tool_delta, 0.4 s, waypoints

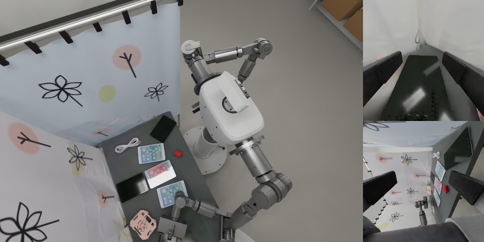R 90 1086 481, -86 12 -49, 11 99 6, 94. L -86 1210 -369, -24 30 -92, -97 0 25, 75. Camera 1302, 0 94 34, 100 0 0

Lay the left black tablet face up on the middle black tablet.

R500500500500500500501 L452496539501501500425
